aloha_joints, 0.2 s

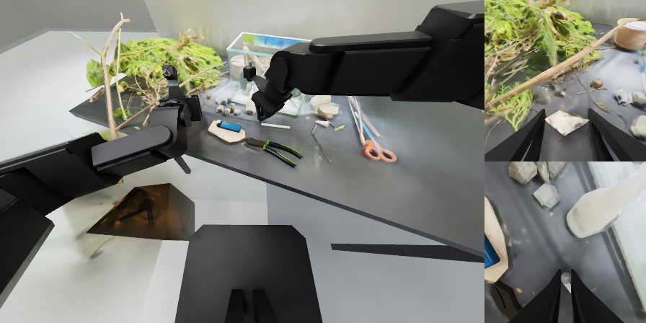R joints -87 27 97 -103 -91 -31 65, 565 -35 26, 19 21 -96, 71 -70 -1, 11. L joints 48 -40 -71 116 43 74 -40, 622 208 33, 91 8 -41, 9 -100 0, 51. Torso joints 180. Base. Camera 221 24 326, 51 1 -86, 1 -100 0
[0.845, -0.694, -1.238, 2.021, 0.744, 1.288, -0.700, 0.51, -1.511, 0.463, 1.686, -1.799, -1.580, -0.545, 1.131, 0.11, 0.180, 0.000, 0.000, 0.000]

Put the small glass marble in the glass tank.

[0.845, -0.698, -1.242, 2.032, 0.741, 1.288, -0.700, 0.47, -1.530, 0.470, 1.681, -1.805, -1.580, -0.545, 1.132, 0.06, 0.180, 0.000, 0.000, 0.000]
